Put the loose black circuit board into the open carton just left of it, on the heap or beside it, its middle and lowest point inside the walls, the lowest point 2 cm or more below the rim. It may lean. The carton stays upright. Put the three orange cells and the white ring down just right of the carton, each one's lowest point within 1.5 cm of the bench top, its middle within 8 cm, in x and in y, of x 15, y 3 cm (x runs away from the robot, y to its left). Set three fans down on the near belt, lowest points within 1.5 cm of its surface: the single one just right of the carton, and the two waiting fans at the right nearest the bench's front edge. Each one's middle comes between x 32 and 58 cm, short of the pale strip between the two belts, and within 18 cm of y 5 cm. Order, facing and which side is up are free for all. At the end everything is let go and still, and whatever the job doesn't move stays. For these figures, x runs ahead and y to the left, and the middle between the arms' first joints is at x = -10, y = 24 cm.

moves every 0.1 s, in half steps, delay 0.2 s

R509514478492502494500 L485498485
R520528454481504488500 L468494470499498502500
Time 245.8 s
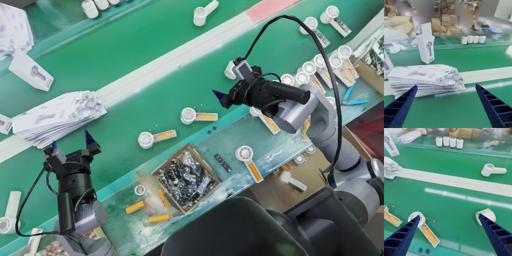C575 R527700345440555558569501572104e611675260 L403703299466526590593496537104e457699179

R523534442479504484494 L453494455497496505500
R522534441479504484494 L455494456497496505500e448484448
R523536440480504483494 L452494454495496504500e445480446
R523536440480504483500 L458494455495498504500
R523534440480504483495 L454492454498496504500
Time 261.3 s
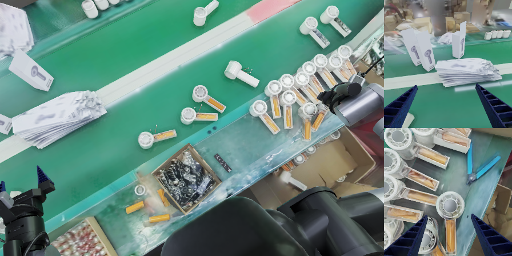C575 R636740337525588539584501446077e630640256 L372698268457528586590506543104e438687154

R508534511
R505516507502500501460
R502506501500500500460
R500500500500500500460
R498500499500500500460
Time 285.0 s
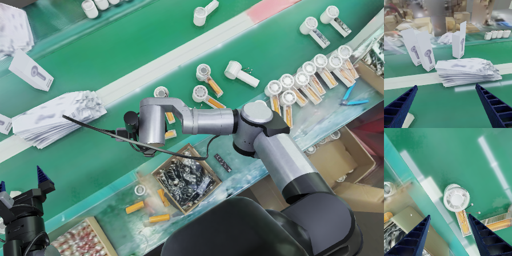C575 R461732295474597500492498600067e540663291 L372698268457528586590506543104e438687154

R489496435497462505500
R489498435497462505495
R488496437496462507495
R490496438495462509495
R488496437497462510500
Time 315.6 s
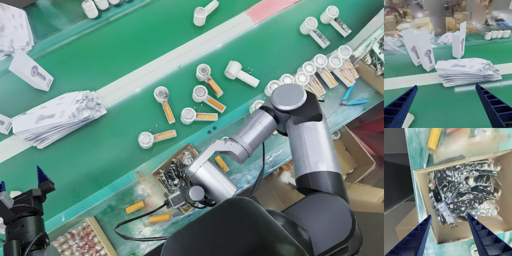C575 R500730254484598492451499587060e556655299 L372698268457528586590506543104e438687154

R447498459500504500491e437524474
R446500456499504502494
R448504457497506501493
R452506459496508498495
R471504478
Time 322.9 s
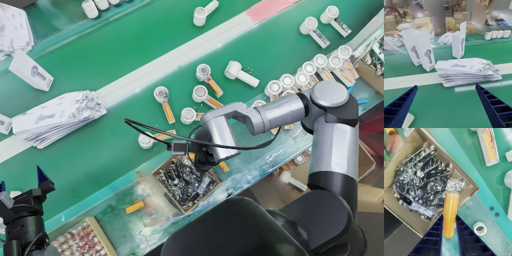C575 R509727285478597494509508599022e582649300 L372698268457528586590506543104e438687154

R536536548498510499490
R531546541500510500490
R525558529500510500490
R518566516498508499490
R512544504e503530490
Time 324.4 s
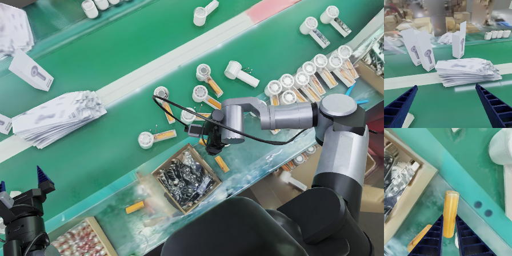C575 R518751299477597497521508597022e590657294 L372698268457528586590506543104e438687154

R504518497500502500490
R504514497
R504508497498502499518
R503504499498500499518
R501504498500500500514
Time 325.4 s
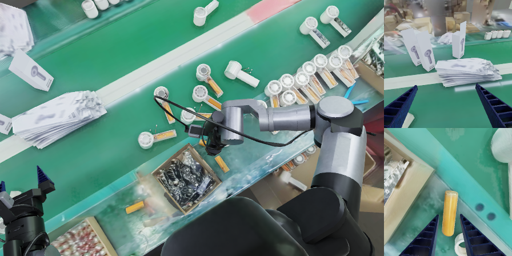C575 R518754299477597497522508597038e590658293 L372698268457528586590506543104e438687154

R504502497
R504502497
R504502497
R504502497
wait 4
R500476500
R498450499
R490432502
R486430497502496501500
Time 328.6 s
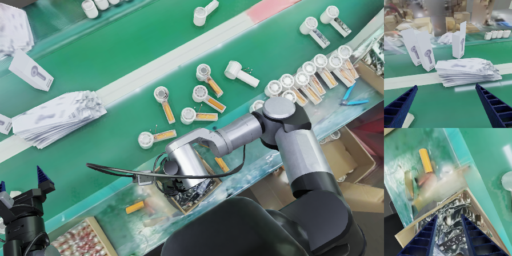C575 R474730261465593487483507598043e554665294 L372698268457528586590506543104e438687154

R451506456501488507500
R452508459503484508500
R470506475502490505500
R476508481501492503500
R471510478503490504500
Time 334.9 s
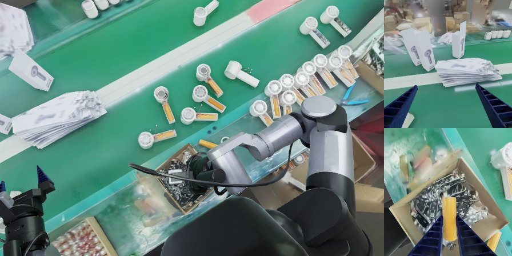C575 R498730267455589496491499600023e586659294 L372698268457528586590506543104e438687154

R563500531498506499490
R560500532500506500490
R562500532500506500490e566452474
R563500531500506500490e560446471
R562500532500508500490
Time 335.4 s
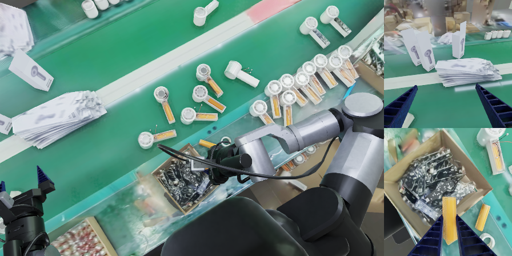C575 R516730277454589499497500600023e605644290 L372698268457528586590506543104e438687154

R562502532500506500490
R562508532500506500490
R563512535500508500490
R561524530498508499490
R559536529498508499490
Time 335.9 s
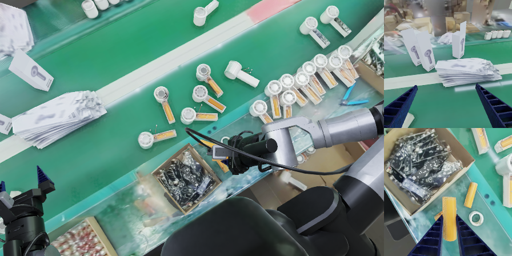C575 R529730284453588501502500600023e614633284 L372698268457528586590506543104e438687154

R547552522500508500490
R536562517501508498490
R520540504498506499490
R512534502
R509540505500504500490
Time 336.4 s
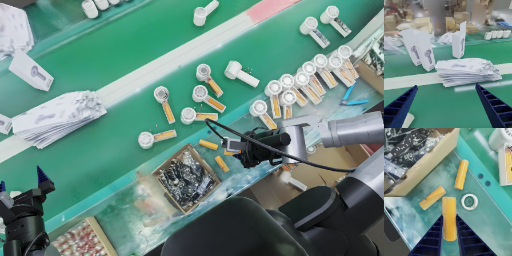C575 R540742290453588504508500600023e617632281 L372698268457528586590506543104e438687154

R510544503
R506528501
R504522500
R504522500499502502490
R505522498
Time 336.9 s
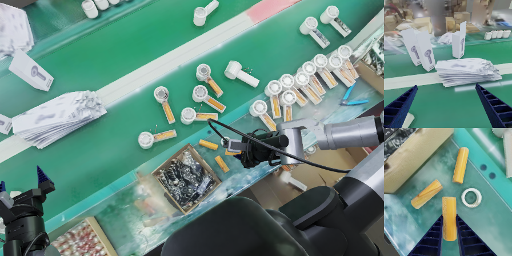C575 R541750291453588505510500599023e617637281 L372698268457528586590506543104e438687154

R504520500
R501516498
R501514498
R503516499
R503514499
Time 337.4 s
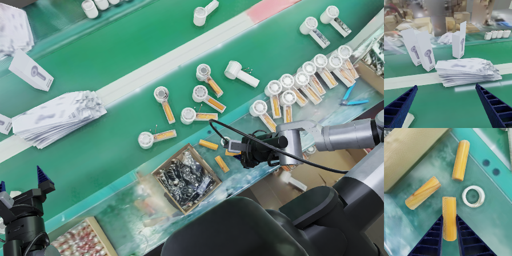C575 R541753291453588505511500599023e617640280 L372698268457528586590506543104e438687154

R503508499498500499517e504512493
R501504498500500500517e504510493
R499502502501502498514
hold
hold
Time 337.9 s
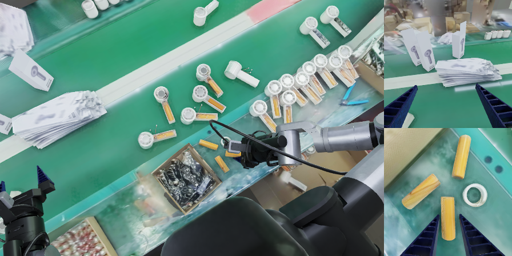C575 R542755291454588505511500599038e617642279 L372698268457528586590506543104e438687154

hold
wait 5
R500476500
R500452500
R504430509
R511422510
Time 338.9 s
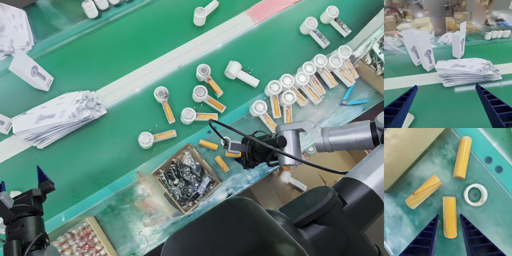C575 R542749291454589505512501599038e618635279 L372698268457528586590506543104e438687154

R520422522502498496500
R529428526501498494500
R538434536501498494500
R543440538500500491500
R542448540500502491500
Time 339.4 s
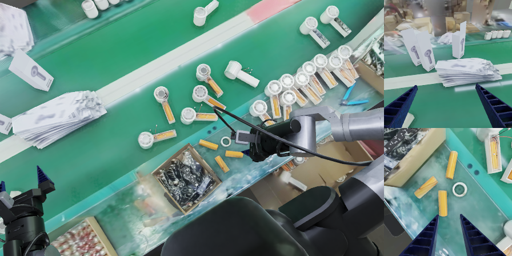C575 R550730296458591503511501599038e618617278 L372698268457528586590506543104e438687154

R537452537502500492500
R523474525
R507492513
hold
hold
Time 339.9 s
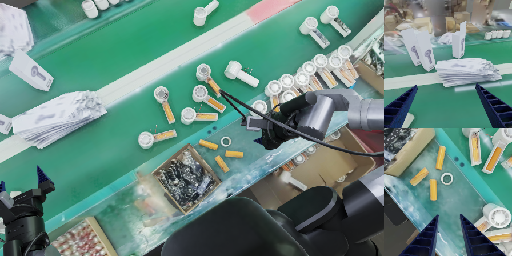C575 R556723302462592504511500599038e617606275 L372698268457528586590506543104e438687154

hold
hold
hold
hold
hold
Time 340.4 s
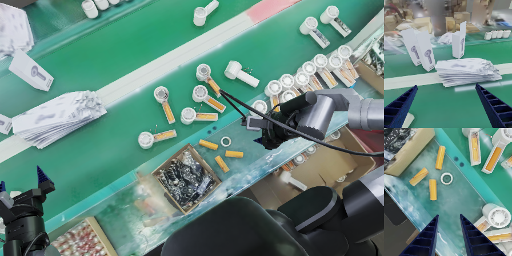C575 R556723302462593504511500599038e617606275 L372698268457528586590506543104e438687154

hold
hold
hold
hold
hold
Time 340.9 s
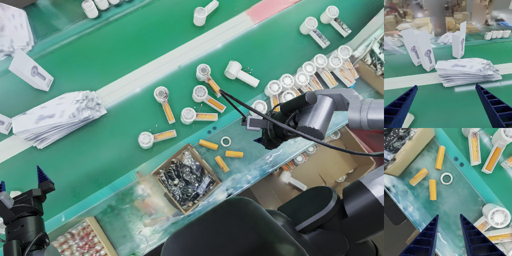C575 R556723302462593504511500599038e617606275 L372698268457528586590506543104e438687154

done
